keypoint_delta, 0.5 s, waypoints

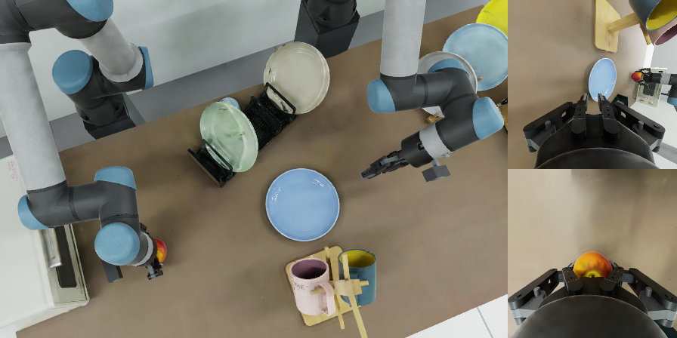R -256 1041 70, 0 100 1, -40 -1 92, 62. L 295 957 260, -65 73 -23, -68 -69 -25, 22. Camera 1078, 0 96 27, 100 0 0

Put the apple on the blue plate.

R563415521484499536516500463 L500500500497497499503503501
